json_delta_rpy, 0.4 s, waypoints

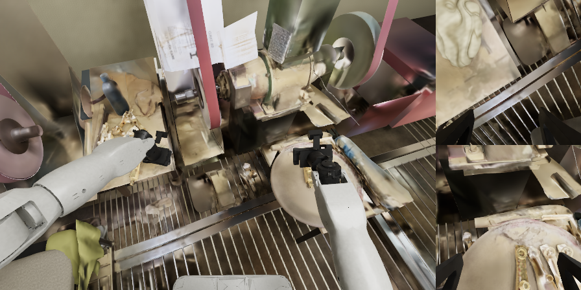R 601 -295 243, 81 -9 -59, 1 -99 16, 89. L 605 298 140, 16 -11 -98, -24 -97 7, 62. Base. Camera 160 61 964, 54 0 -84, -1 -100 0

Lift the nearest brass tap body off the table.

{"right": {"position": {"x": 0.0, "y": 0.0, "z": 0.3}, "rotation": {"roll": 0.0, "pitch": 0.1, "yaw": 0.0}}, "left": {"position": {"x": -11.0, "y": 118.8, "z": -24.0}, "rotation": {"roll": 5.3, "pitch": 9.2, "yaw": 7.8}, "grip": 0.71}, "base": {"forward": -0.2, "left": 0.1, "turn_left": 0.0}}
